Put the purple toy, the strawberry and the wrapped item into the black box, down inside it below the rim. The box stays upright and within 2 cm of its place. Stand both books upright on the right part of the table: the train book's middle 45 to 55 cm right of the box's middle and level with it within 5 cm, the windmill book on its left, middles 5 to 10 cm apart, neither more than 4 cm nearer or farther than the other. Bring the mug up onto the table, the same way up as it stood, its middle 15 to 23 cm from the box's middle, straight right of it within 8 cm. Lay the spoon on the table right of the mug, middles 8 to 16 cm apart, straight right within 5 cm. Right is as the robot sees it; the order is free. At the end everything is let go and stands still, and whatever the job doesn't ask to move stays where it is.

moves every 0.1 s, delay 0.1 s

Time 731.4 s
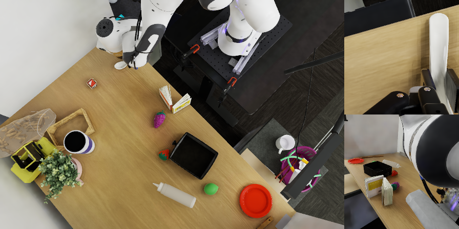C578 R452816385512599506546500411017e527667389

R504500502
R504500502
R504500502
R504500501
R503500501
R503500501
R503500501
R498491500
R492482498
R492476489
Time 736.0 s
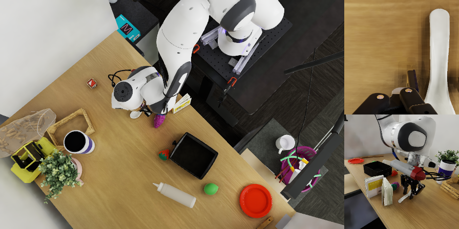C578 R468816330510599510570500429043e533670372

R501498501
R502498500
R502498500
R502498501
R501499501
R501499502
R502500502
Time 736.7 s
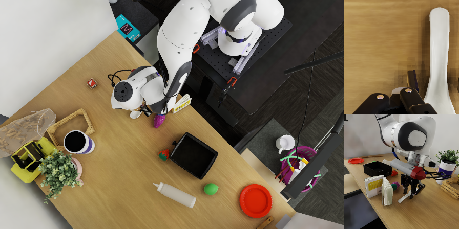C578 R468816330510599510570500429043e533670372

R502500502
R502500501
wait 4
R500489499
R498478498
R500456497
R503437497500498499500
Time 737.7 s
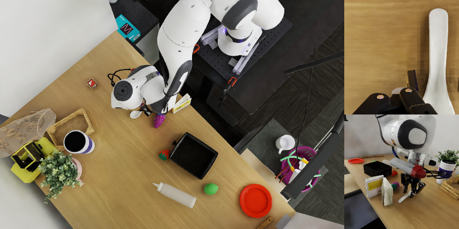C578 R468813329509599510570500429043e535668374

R511430499498483500500
R519430501496467500500
R532442505495453501528
R543453509494446501528
R552466513493442501525
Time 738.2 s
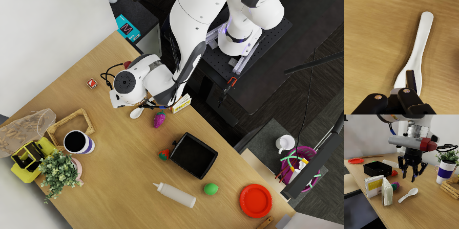C578 R472790328506599509589499455050e546658384

R555474516492440501516
R552482516492445502507
R549488515492451502500
R540492511494467502500
R531494507495479502500
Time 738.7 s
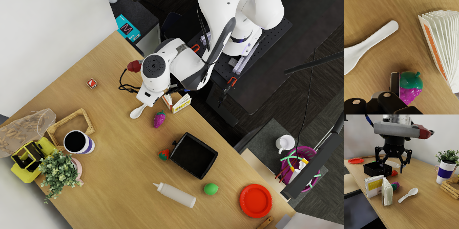C578 R491782334502600504598497522070e562651398

R518496501496489502500
R507497497496494501500
R500497495497497501500
R497498493497498501500
R496498492497499501500
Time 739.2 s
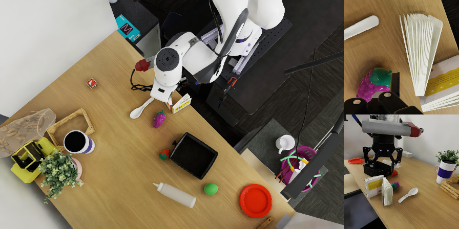C578 R498782337501600503594498534070e568650404

R496498492497499501500
R497498494
R498499495
R499499497
R499500498
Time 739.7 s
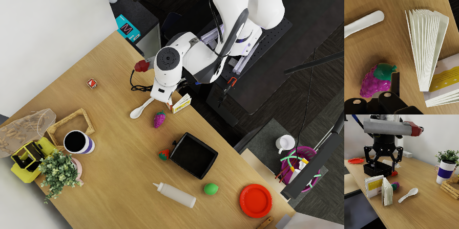C578 R497781335499600501594500535070e568650404

hold
hold
hold
hold
hold
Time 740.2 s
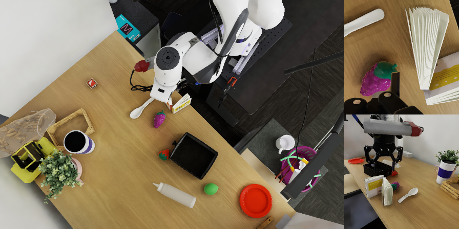C578 R497781335500600500594500535070e568650403

hold
hold
R498511498
R496522497
R496538498
R497550499
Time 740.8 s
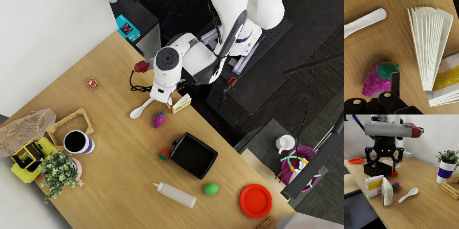C578 R496783334499600500594501535070e567650402

R499549500
R500543501
R501531501
R501521501
R501511500
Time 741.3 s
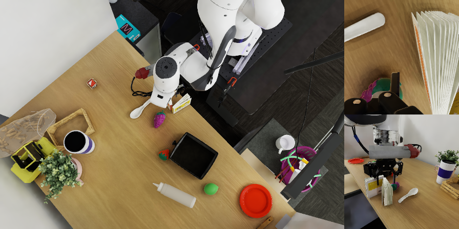C578 R496798334500600500594500535070e558652393

R501506500
R501503500500501500460
R501502500500501500460
R501502500500501500460
R501502501500500500460
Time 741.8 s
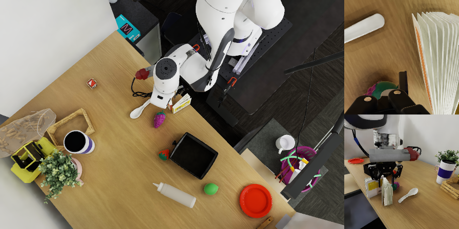C578 R495799334500600500594500534048e557653392

R501502501500500500460
R501502501500500500461
R501502501500500500470
R501502501500500500471
R501501501500500500471
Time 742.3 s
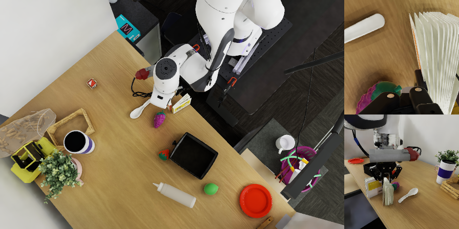C578 R495799334500600500594500534029e558653393

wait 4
R502490501
R502478502
R501461502
R500446504
R482444513500508499490
R464449522500516500490
R441466534501532499490
R427481541501545499490
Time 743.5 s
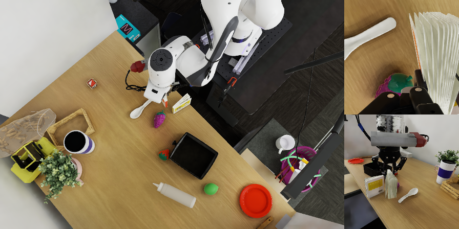C578 R489786337499600499597501526029e562651398

R419494544502553498490
R415503542502557497490
R414511539502558497490
R414515536502558497490
R424519530502546496490
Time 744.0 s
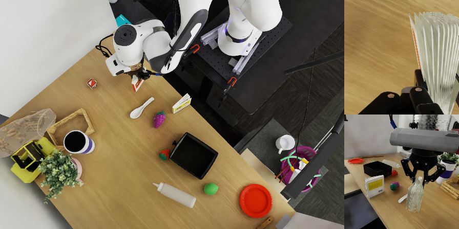C578 R460784354498600498592501461029e552653397

R433520524502535496490
R452521515502522497490
R466521508502513497490
R481519502502507497490
R489517499502504498490
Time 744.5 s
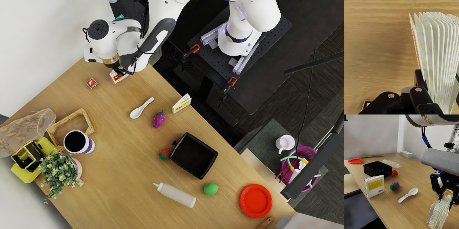C578 R440795364499600499572500431029e536661390

R493513498501503499490
R494509498
R494505497
R495503497
R495500497
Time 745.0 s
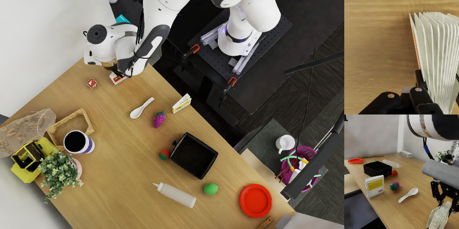C578 R440800364500600500571500430029e532664388

R495500497
R495500497
R495500497
R495500497
R496500497
R496500497501501500525
R497500498501501500525
R499500499501501500525
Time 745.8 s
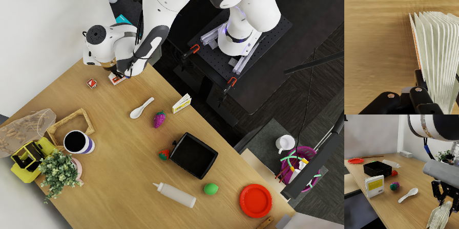C578 R439800363500600500571500429037e531664388

R500500500501500499518
R500498501501500500509
R500497501
R501497502
R502498502
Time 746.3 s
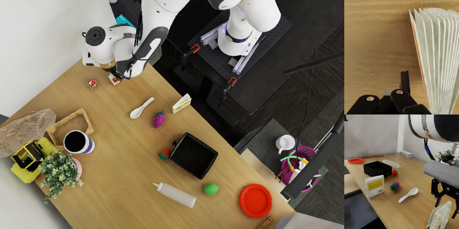C578 R438800362500600500570500429055e531665387

R502498502
R502498502
R502498502
R502498501
R502498501
